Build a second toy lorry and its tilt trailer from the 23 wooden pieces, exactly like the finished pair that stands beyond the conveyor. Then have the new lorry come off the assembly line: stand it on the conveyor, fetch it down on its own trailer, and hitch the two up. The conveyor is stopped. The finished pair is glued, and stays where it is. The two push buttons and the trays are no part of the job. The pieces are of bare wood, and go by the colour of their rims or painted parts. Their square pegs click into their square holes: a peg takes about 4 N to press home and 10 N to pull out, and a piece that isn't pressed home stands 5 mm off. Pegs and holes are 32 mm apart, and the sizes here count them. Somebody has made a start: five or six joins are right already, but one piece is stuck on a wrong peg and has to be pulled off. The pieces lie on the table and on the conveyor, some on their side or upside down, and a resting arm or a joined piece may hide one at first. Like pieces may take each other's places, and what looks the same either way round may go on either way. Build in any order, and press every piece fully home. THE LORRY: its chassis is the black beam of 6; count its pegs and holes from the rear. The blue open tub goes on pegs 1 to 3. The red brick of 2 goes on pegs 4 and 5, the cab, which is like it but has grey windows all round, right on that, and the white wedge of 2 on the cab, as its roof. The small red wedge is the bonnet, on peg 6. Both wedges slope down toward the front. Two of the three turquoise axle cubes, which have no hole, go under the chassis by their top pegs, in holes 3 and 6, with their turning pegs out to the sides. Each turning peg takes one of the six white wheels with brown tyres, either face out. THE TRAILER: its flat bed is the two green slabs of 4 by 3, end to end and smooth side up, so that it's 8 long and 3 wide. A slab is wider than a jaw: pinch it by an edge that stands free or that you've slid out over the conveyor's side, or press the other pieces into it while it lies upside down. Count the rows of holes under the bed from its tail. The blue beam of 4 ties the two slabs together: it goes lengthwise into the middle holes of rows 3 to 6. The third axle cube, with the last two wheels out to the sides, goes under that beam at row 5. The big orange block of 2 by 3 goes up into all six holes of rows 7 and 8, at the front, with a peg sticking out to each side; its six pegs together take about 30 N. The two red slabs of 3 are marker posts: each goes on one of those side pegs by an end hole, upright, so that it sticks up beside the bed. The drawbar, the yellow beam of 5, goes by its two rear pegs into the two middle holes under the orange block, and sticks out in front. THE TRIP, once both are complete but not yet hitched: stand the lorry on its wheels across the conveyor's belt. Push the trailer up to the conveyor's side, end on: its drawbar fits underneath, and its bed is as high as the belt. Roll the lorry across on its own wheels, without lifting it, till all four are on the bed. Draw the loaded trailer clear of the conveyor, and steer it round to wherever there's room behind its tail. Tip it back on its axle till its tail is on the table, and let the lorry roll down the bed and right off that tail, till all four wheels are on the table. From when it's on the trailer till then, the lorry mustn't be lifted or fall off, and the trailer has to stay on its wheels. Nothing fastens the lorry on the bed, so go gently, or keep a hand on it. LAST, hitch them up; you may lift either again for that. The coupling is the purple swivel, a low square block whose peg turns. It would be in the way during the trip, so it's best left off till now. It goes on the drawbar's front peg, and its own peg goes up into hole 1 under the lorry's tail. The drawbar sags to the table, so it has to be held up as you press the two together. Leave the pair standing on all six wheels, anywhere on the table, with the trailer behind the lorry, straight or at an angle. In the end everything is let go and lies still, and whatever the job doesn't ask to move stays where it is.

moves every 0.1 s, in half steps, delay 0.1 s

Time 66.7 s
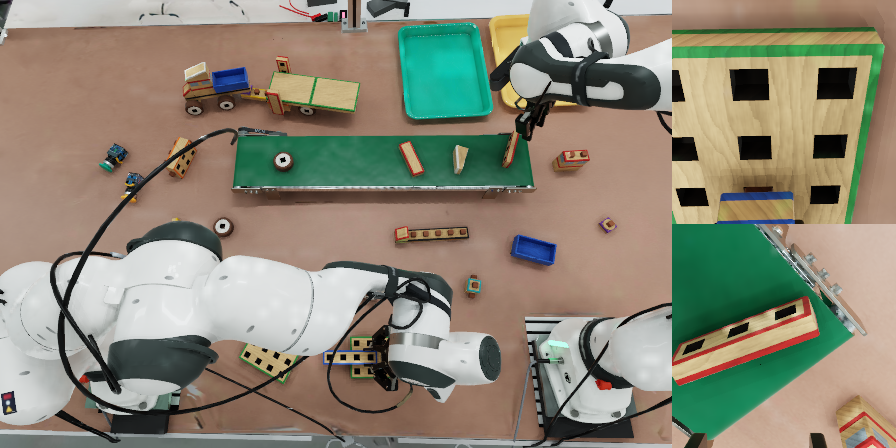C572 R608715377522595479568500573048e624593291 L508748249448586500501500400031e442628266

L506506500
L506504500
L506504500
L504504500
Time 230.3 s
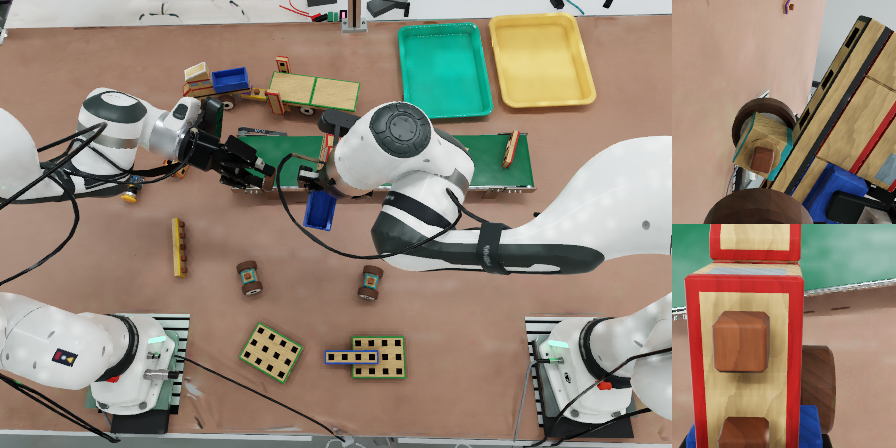C572 R485685328468593519593534489053e610589269 L460687335590529468535407514051e375585272

L540516503480490502490
L550518503474488502490
L552520503474488502490
L552520505474488504490
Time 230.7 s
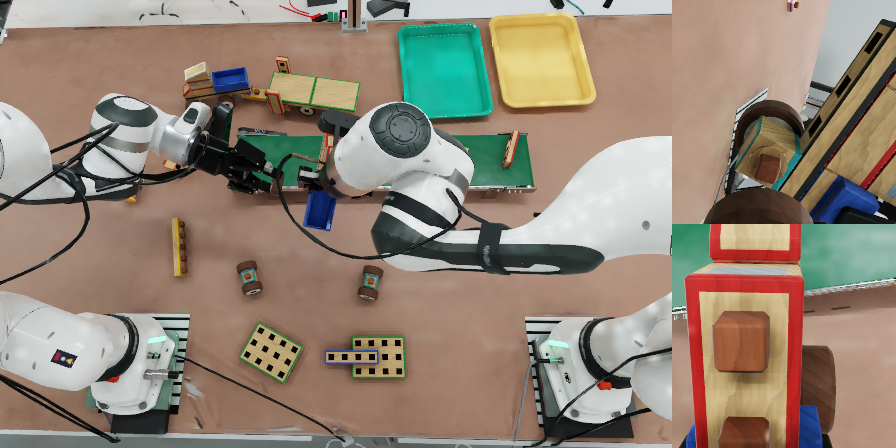C572 R485685328468593519593534490053e610589269 L464689334591528468536409522051e377586274

L546516507476488504490
L542512509480488502490
L534508510486490500490
L528506510490492500490
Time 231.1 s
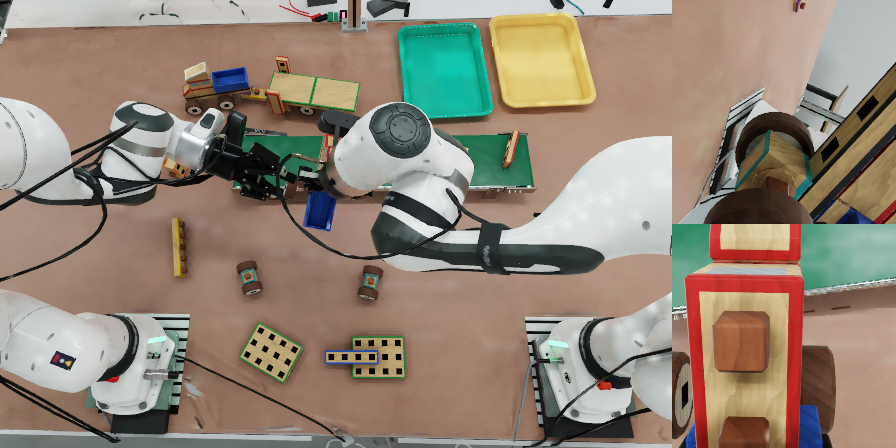C572 R485685328468593519593534490053e610589269 L471692332591526468536412532051e379587278

L522504512492492500490
L520502512492492500490
L516500512494494500490
L514498512494494500490
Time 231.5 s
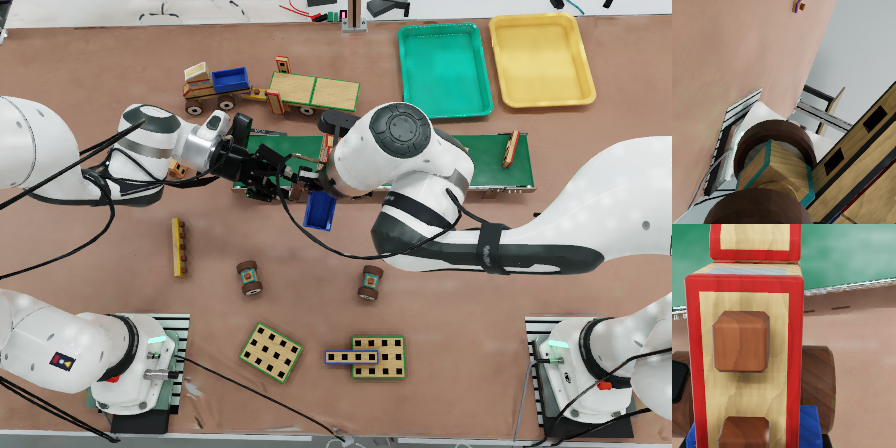C572 R485685328468593519593534490053e610589269 L473693332591525468536413533051e380588279

L512498512494494502490
L510498512494494502490
L510498510496494500490
L508498510496494500490
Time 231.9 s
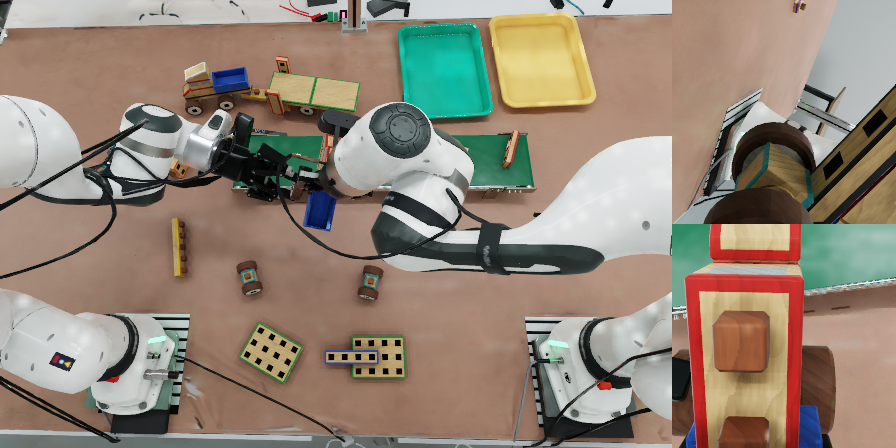C572 R485685328468593519593534490053e610589269 L473693333591525468536413533051e381588279

L506500508496494500490
L504500506
hold
hold
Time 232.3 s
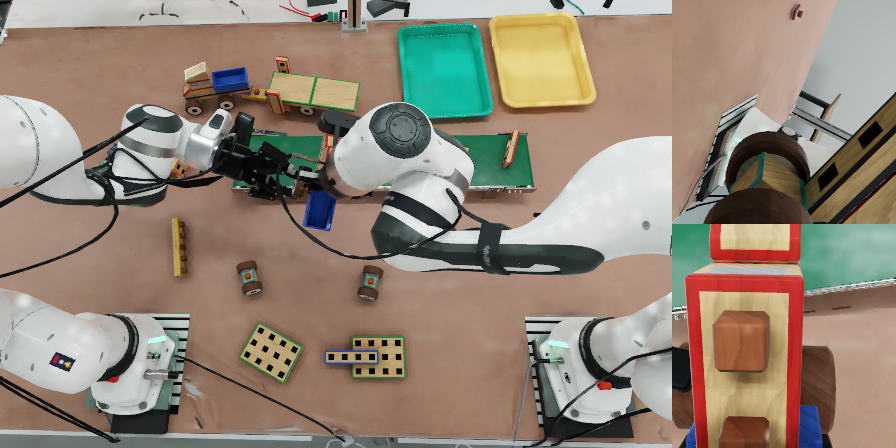C572 R485685328468593519593534490053e610589269 L474693334592525470535413536051e381588279

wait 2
L504500498
L508502496
L512502494
L514504494
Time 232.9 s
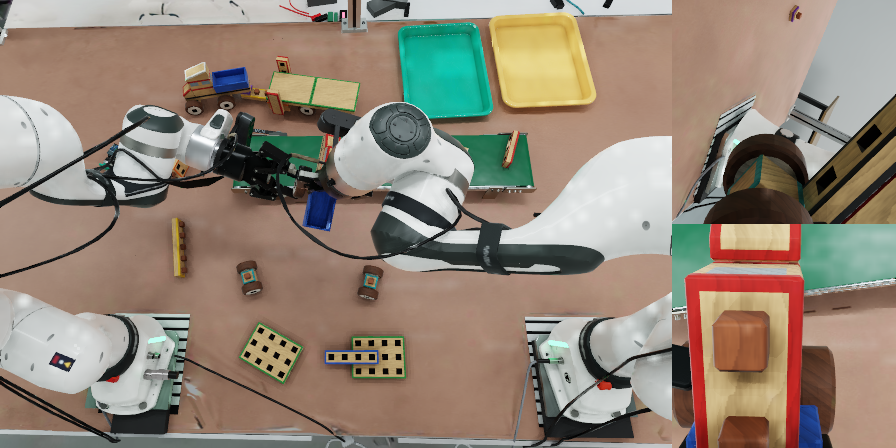C572 R485685328468593519593534490053e610589269 L475693334592525470535414536051e381588279

L512502494
L512502494
L510500494
R496498502 L510500494
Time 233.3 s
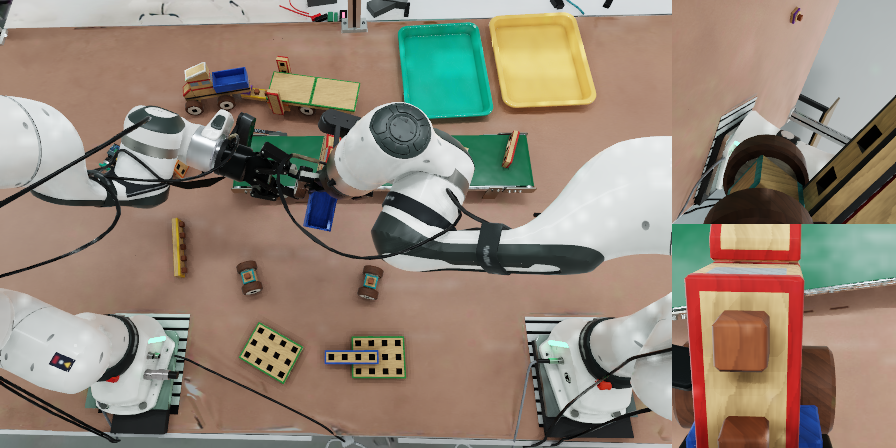C572 R486685328469593519593534489053e610589269 L475694334592525471535414536051e381588280

R496498502 L510500494
R496498502 L510500494
R496498500 L510500494
R496498500 L508500494
R494496502 L506500494
R494496502 L504500496
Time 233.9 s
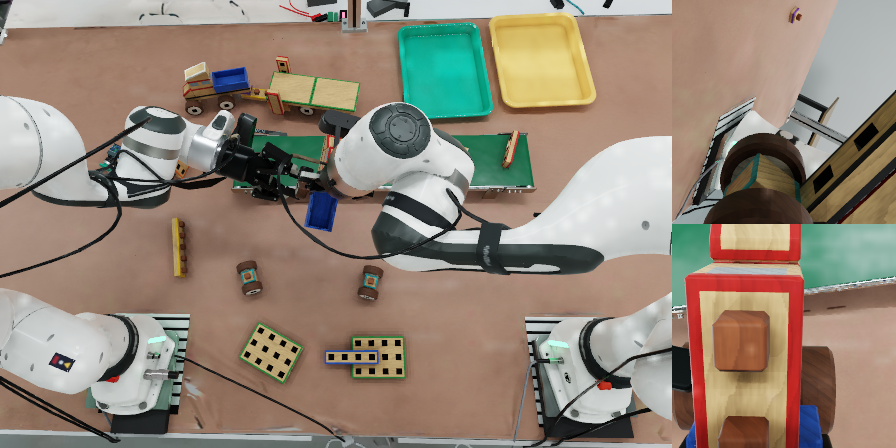C572 R486686328469593519594533489053e610589269 L476693334592525471535414536051e381588280

R492494502 L504500496
R492494502 L504500496
R492494502 L504500496
R492494502 L504500498
R492494502 L504500498
R492494502 L504500498
R492494502 L502500498
R492494502 L502500498
R492494502 L502500498
R492494502
R492494502 L500500498
R492494502 L498500498
R492494502 L488496500
R492494502 L480494502
R492494502 L464488504506502500490
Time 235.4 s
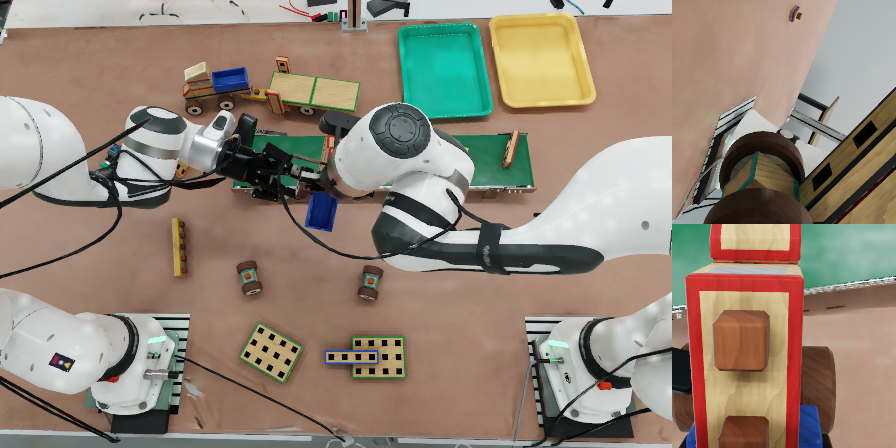C572 R486686328469593519594533489053e610589269 L476693333592525471535414536051e381588279

R492494502 L450482507510504500490
R494496500 L432474507520508498490
L416466507528512496490
R502506496 L408464505532514496490
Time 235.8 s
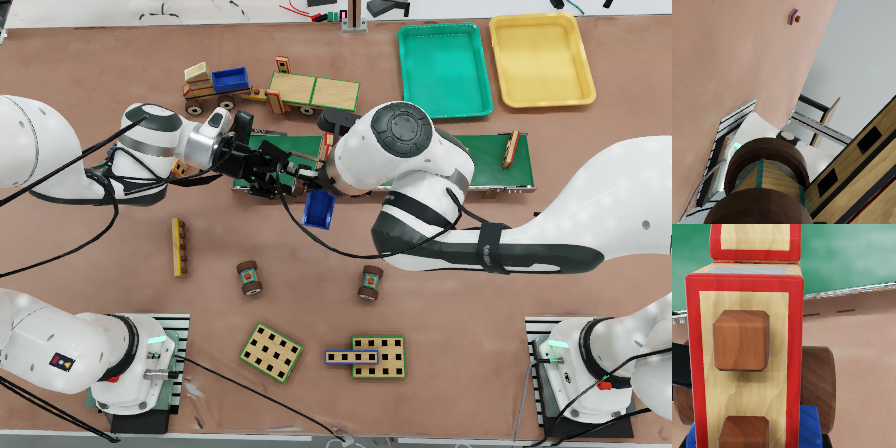C572 R484684328467592520593536490053e610589269 L473693335592526471535412533051e380588279

R512516494496500494490 L406460503532514496490
R518522496496502494490 L418462499526510496490
R518522498496502494490 L430468495520508496490
R516520498496502494490 L444474489514508498490
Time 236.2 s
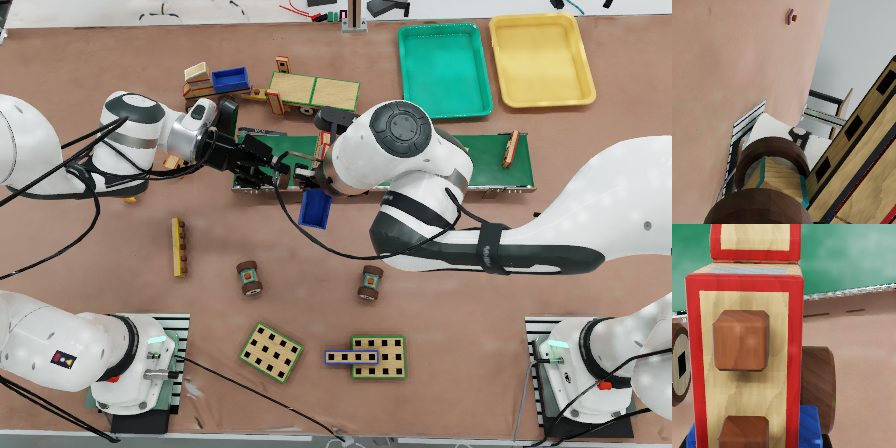C572 R483683328466592520593536490053e610589269 L466690338591528470535408520051e378587277

R512514500 L452482483510506498490
R508508502 L456484483506506498490
R506500504 L456486483506504498490
R504498502 L456486485506504500490
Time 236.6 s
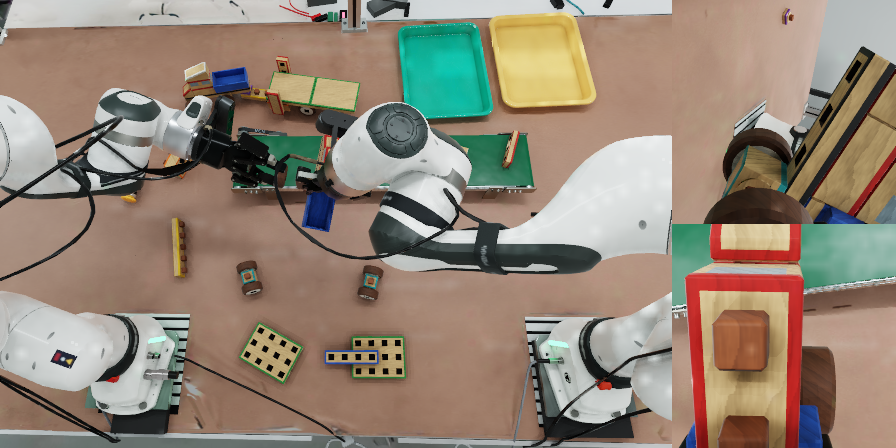C572 R485685328469593519594534490053e609589270 L465689338591529470535408517051e377586276

L456486485506504500490
L460486487
L472490488
L486494488
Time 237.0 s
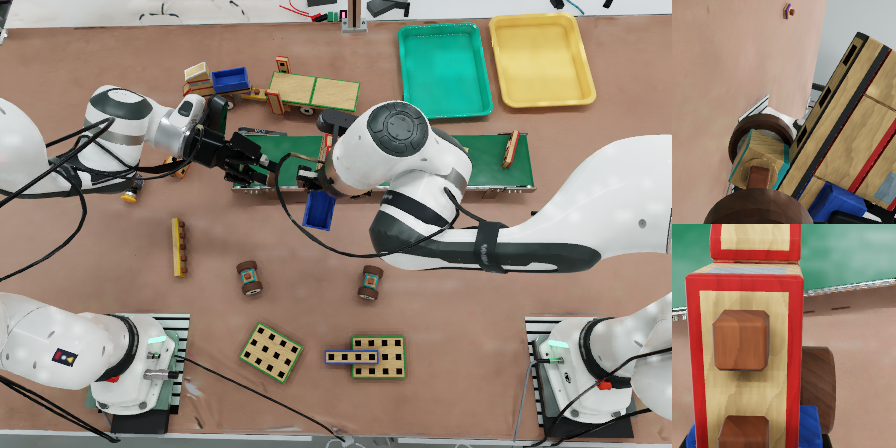C572 R485685328469593519594534489053e609589270 L461687337591529469535407515051e376586274

L496500490
L502502494
L504504500
L504504504
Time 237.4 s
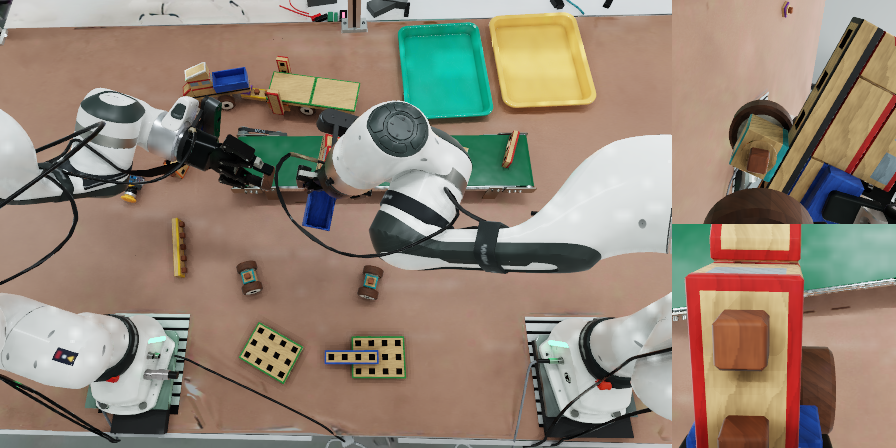C572 R485685328469593519594534489053e609589270 L459687336591529469534407514051e375585272

L506504504
L506504504
L506504504
L506504504
L504504504
L504504506
L504504506
L504504506
L506506506496500500490
L510508504494498500490
L520512502488496502490
L528514502482494502490
